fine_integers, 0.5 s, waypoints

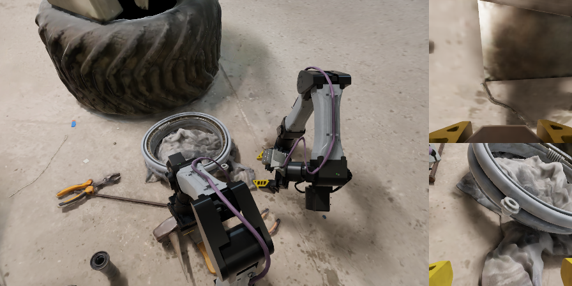R 50 -46 149, 91 2 -42, 16 -94 31, 69. L 224 160 50, 15 19 -97, -82 57 -1, 41. Camera 8 420 799, 25 -60 -76, -92 -38 0
5048,-4552,14886,24635,4588,15823,6910,22370,15998,5027,-13470,25844,1493,4074

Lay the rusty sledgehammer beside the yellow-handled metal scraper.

5047,-4557,14883,24635,4587,15819,6956,23574,18933,5260,-12536,24335,3008,0
